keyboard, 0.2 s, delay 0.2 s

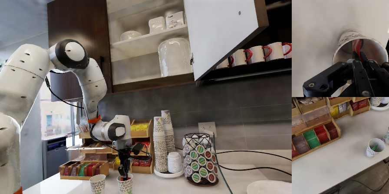R -145 365 804, -2 100 0, -19 -1 -98, 6. Camera 469, 1 -8 100, 100 10 0

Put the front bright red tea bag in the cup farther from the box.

> x6
